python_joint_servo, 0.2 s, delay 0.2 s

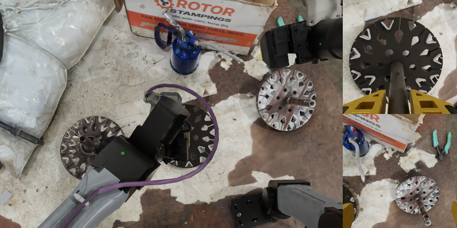R joints -14 76 97 -82 -6 -12, 274 -278 303, 48 -1 -88, -1 -100 1, 93. L joints -52 79 55 -37 2 -34, 202 -38 124, 28 -41 -87, -36 -88 30, 18. Camera 57 10 801, 28 -7 -96, -26 -97 0
right.servo_j([-0.240, 1.332, 1.688, -1.435, -0.104, -0.209])
right.gripper.move(0.093)
left.servo_j([-0.910, 1.371, 0.963, -0.641, 0.031, -0.598])
left.gripper.move(0.018)

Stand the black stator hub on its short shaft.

left.servo_j([-0.971, 1.643, 1.318, -0.951, -0.060, -0.633])
left.gripper.move(0.014)
